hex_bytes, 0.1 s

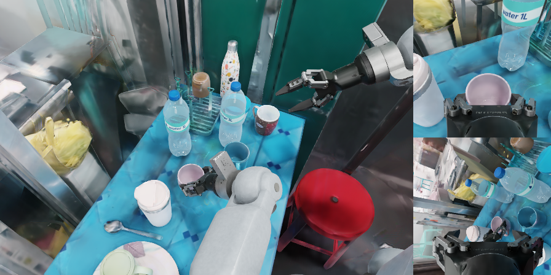R 186 445 468, -83 55 1, 53 80 28, 101. L -47 715 417, -52 69 51, 72 4 69, 80. Camera 780, 0 78 63, 100 0 0

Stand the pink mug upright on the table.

8008008008008008000038017FB802800800800000
